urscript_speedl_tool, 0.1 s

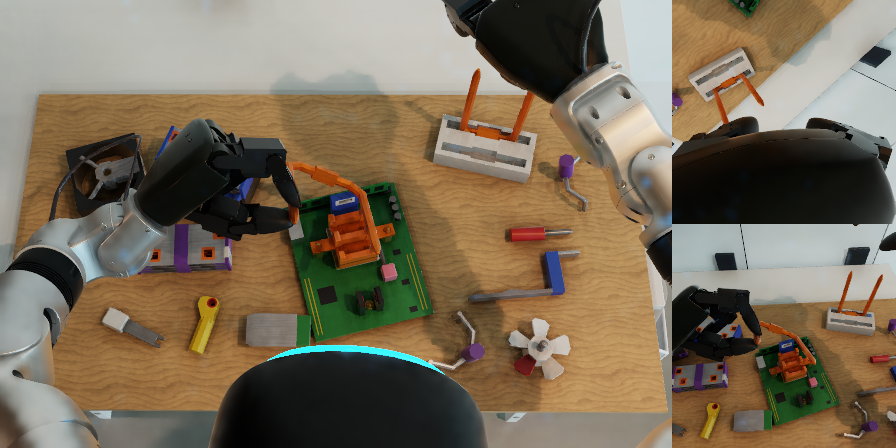R 124 607 414, -22 88 41, -74 -43 52, 38, tips -31 60 136, -31 105 128, -56 40 57. L -44 681 300, 91 37 -19, 42 -71 57, 7, tips -1 76 128, 3 89 130, 43 42 57. Camera 859, -1 92 38, 100 1 0

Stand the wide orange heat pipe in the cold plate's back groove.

speedl(in_tool([0.000, 0.000, 0.000, 0.00, 0.00, 0.00]), a=5) # right
rq_move(135) # right
set_thumb([0.000, 0.000, 0.000]) # right
set_index([0.000, 0.000, 0.000]) # right
set_middle([0.000, 0.000, 0.000]) # right
speedl(in_tool([0.008, 0.018, 0.005, -0.41, -0.09, -0.52]), a=5) # left
rq_move(255) # left
set_thumb([0.000, 0.000, 0.000]) # left
set_index([0.000, 0.000, 0.000]) # left
set_middle([0.000, 0.000, 0.000]) # left
